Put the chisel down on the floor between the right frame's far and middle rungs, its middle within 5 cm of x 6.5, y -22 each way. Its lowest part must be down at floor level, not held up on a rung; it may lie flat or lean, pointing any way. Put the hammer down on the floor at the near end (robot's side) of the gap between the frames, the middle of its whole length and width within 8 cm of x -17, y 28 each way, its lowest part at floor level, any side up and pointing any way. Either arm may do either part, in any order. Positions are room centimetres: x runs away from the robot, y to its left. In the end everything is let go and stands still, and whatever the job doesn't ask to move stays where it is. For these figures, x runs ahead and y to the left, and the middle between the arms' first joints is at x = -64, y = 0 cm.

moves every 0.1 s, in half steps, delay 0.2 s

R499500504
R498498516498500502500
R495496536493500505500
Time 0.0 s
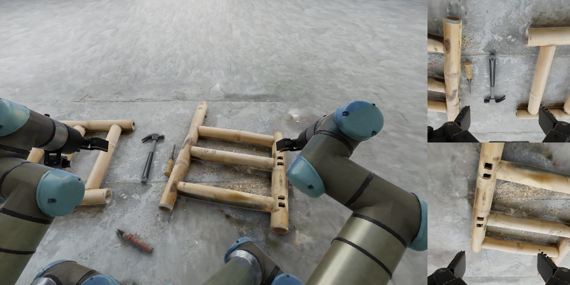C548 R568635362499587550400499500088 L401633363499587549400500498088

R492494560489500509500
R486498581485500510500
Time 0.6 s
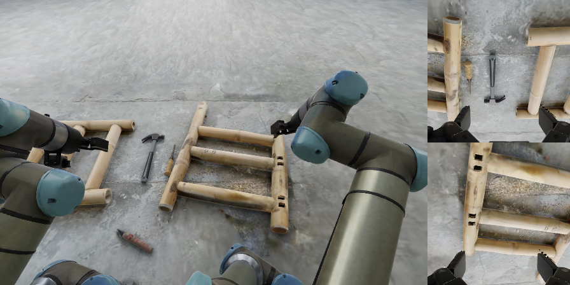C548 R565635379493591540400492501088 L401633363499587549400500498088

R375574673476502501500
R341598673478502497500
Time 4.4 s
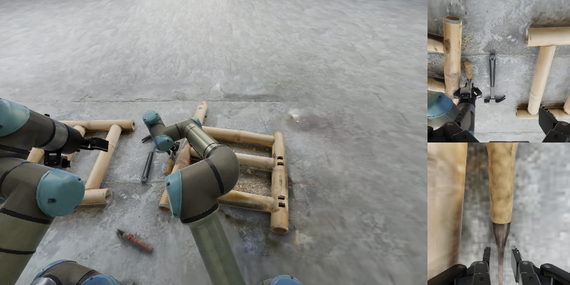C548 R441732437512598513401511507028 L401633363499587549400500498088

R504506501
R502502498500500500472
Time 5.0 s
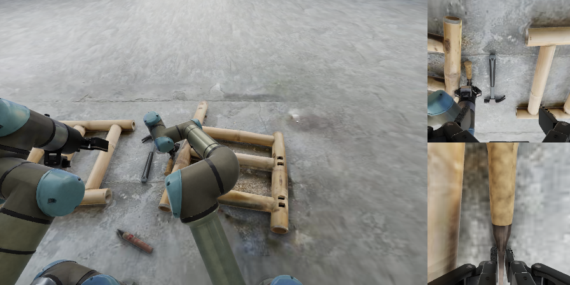C548 R442734437512598513401511507008 L401633363499587549400500498088

hold
hold
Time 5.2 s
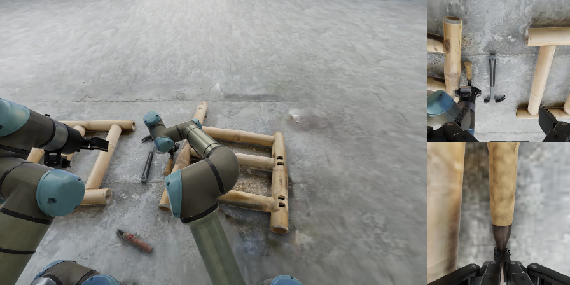C548 R441734438512598513401511507005 L401633363499587549400500498088

hold
hold
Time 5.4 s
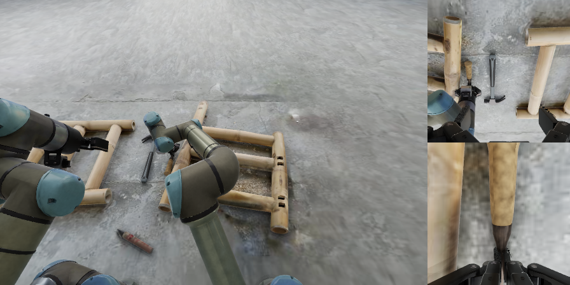C548 R442734437512598513401511507005 L401633363499587549400500498088

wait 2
R500488502
R498478502
R496470503
R496466503
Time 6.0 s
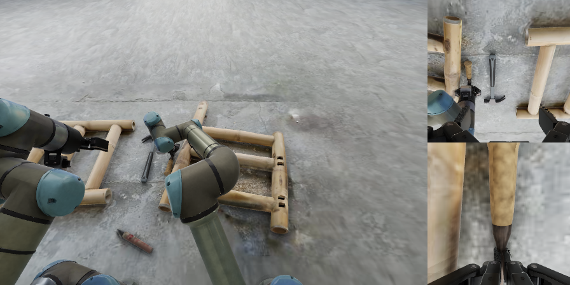C548 R442734437512598513401511507005 L401633363499587549400500498088

R496466503
R496466501
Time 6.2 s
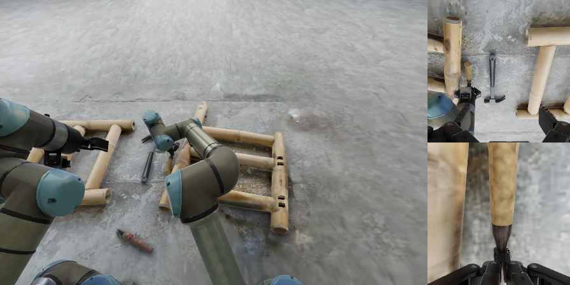C548 R441731437512598513401511507005 L401633363499587549400500498088

R498468502
R498468502
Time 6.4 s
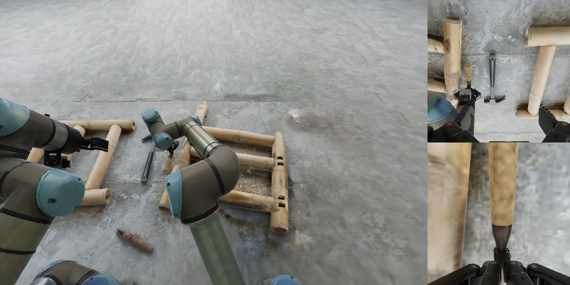C548 R441728437512598513401511507005 L401633363499587549400500498088

R499466504
R499466504
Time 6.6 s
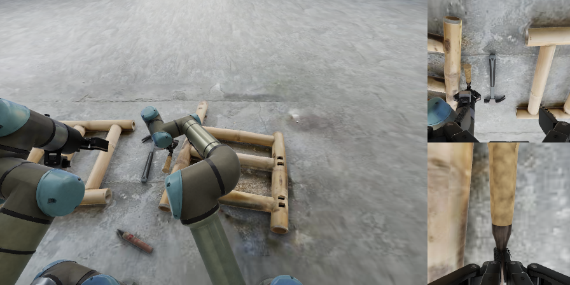C548 R441726437512598513401511507005 L401633363499587549400500498088

R500466502
R500468502
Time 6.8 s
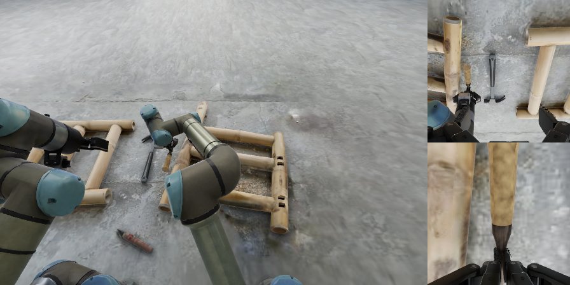C548 R441723437512598513401511507005 L401633363499587549400500498088

R500466502
R499466504
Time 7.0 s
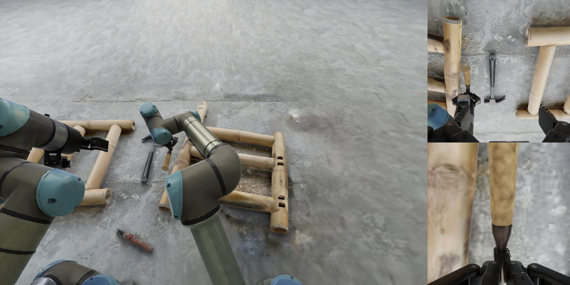C548 R441720437512598513401511507005 L401633363499587549400500498088

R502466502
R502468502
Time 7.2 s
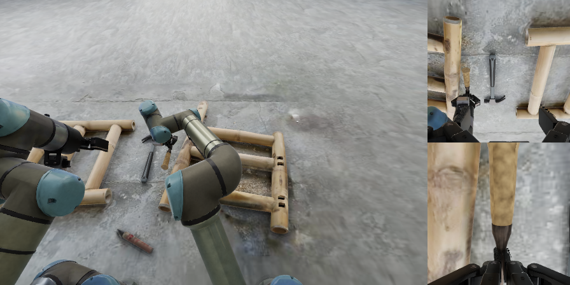C548 R441718437512598513401511507002 L401633363499587549400500498088

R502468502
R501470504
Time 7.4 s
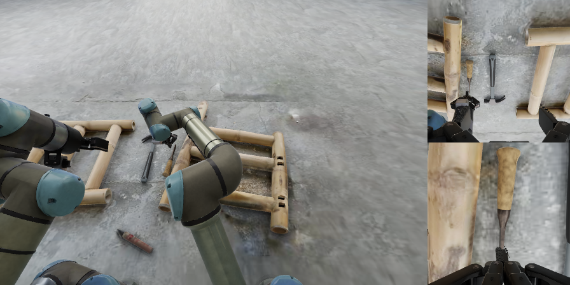C548 R441715437512598513401511507000 L401633363499587549400500498088

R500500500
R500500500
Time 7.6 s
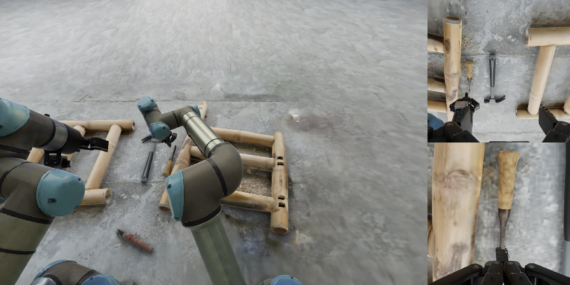C548 R441712437512598513401511507000 L401633363499587549400500498088

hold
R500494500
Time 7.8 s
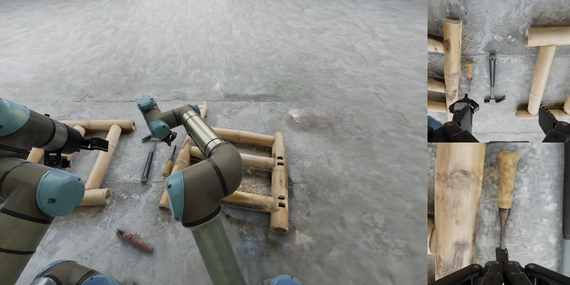C548 R441712437512598513401511507000 L401633363499587549400500498088

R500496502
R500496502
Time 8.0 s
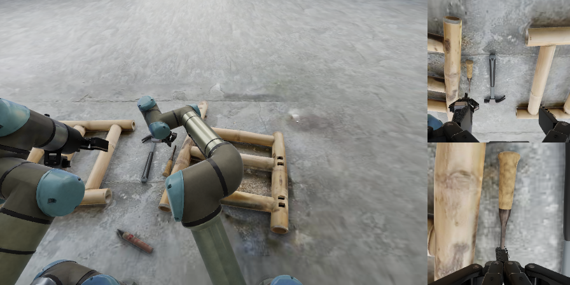C548 R441712437512598513401511507000 L401633363499587549400500498088

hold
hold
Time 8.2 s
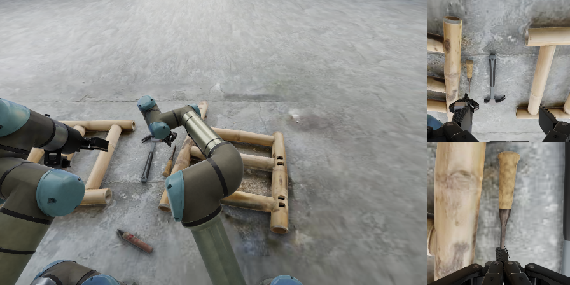C548 R441712437512598513401511507000 L401633363499587549400500498088

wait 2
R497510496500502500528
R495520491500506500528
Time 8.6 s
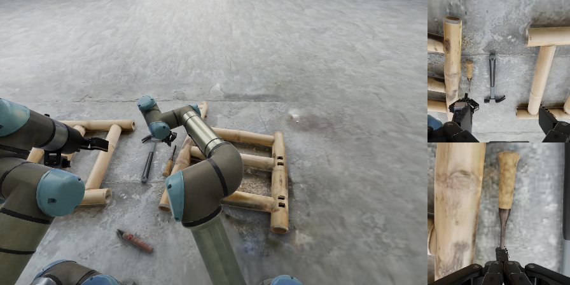C548 R441712437512598513401511507000 L401633363499587549400500498088

R496530487500508500528
R498534488500508500515
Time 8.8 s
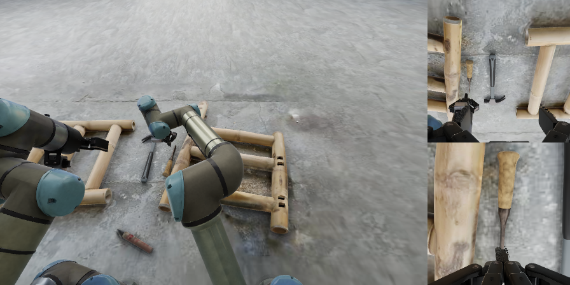C548 R441712437511598513401511508007 L401633363499587549400500498088

R499538490
R499538492498504500500
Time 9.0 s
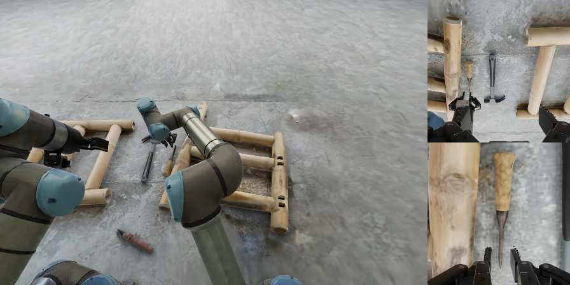C548 R440714436512598513401510511027 L401633363499587549400500498088

R501538494
R501538496
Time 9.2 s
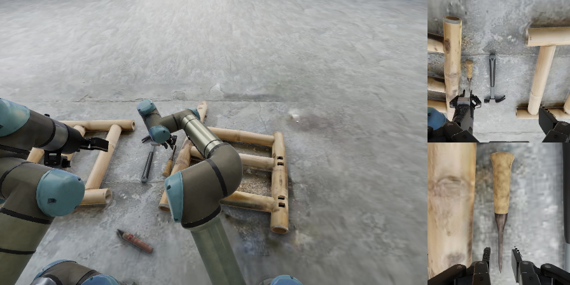C548 R440717435512598514401510512029 L401633363499587549400500498088

R502540498
R502540500
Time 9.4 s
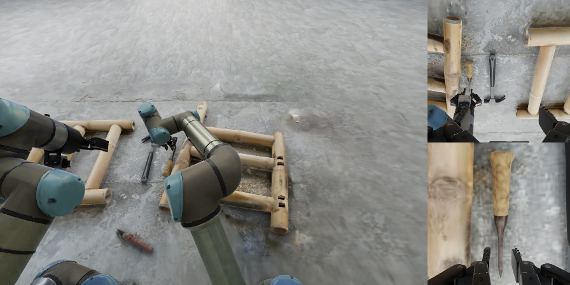C548 R440719435512598513401510513029 L401633363499587549400500498088

R504540501
R506538501
